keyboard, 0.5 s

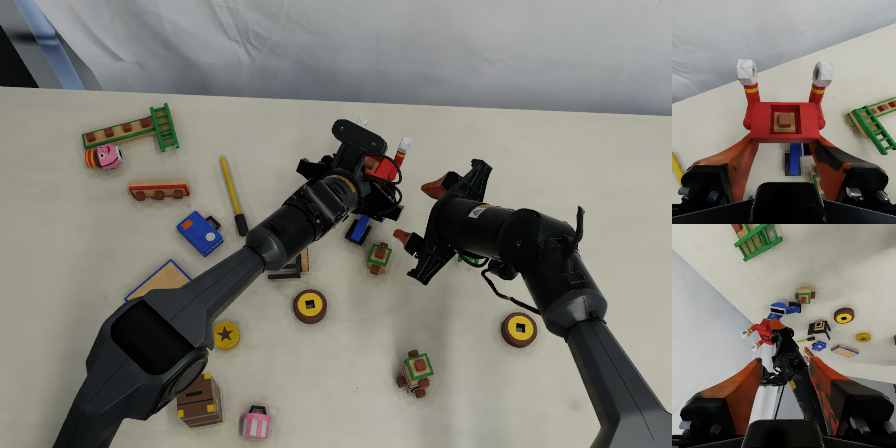R 109 761 406, -42 73 54, -51 30 -81, 63. L 40 879 527, 29 74 61, 88 5 -48, 67. Camera 989, 0 89 46, 100 0 0

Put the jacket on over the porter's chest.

L> a1 x41
